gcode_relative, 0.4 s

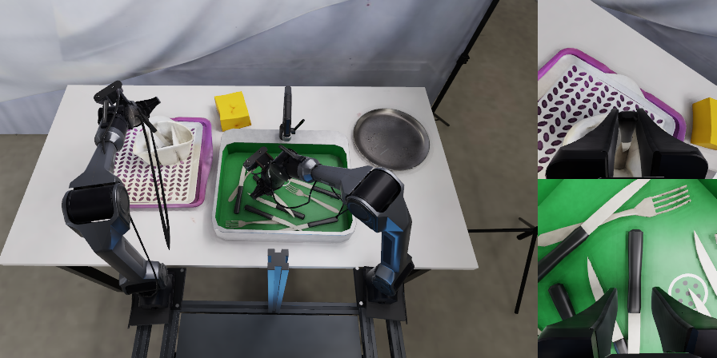R 298 -3 56, 23 19 -95, 68 -74 1, 32. L 467 375 202, 66 13 -74, 44 -86 24, 16. Camera -170 3 974, 47 -1 -88, -2 -100 0

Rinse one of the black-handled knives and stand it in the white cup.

T1 G91 G1 X0.0 Y0.0 Z0.0 A0.0 B0.0 C0.0 S31.9
T2 G91 G1 X-0.2 Y-0.1 Z1.9 A0.3 B-0.7 C0.1 S0.0
